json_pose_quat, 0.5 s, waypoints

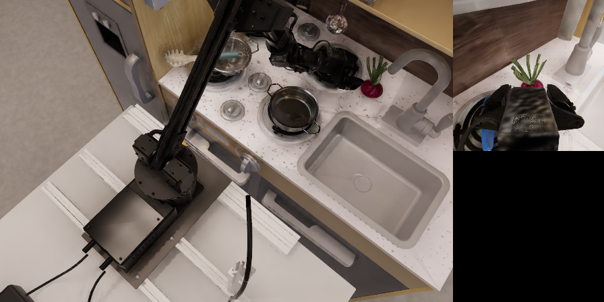R 426 -108 38, 63 -66 -41, -72 -69 1, 52. Camera -101 -211 660, 32 27 -91, 65 -76 0
{"arm": {"position": [0.426, -0.108, 0.038], "rotation": [0.218, 0.773, -0.326, 0.499], "gripper": 0.052}}

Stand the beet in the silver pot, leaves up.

{"arm": {"position": [0.461, -0.150, 0.021], "rotation": [0.234, 0.751, -0.321, 0.528], "gripper": 0.053}}
